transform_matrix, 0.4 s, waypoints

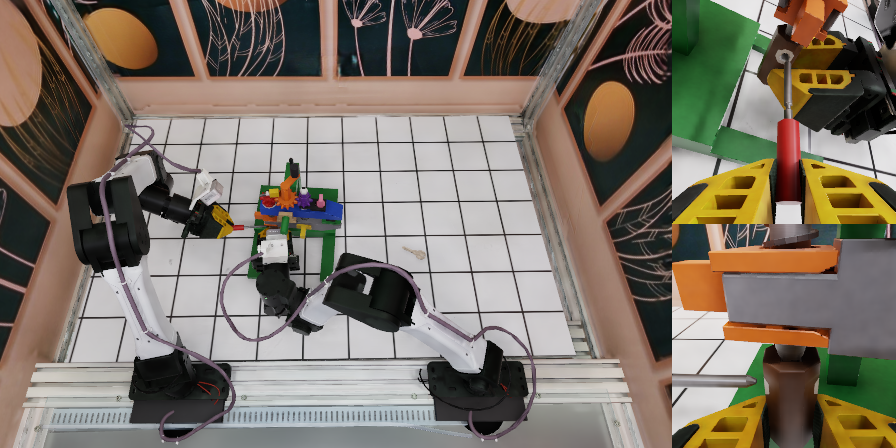R 317 124 81, 100 9 -2, 9 -100 -2, 22. L 315 225 107, -14 -87 -47, -91 -7 41, 11. Camera -167 -5 967, 49 -1 -87, -1 -100 1
right matrix: 0.018 0.090 0.996 0.317 -0.019 -0.996 0.090 0.124 1.000 -0.021 -0.016 0.081; gripper: 0.022
left matrix: 0.391 -0.910 -0.140 0.315 -0.485 -0.075 -0.871 0.225 0.782 0.408 -0.471 0.107; gripper: 0.011

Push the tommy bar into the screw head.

right gripper: 0.000
left matrix: 0.361 -0.923 -0.134 0.319 -0.489 -0.065 -0.870 0.216 0.794 0.379 -0.475 0.108; gripper: 0.000
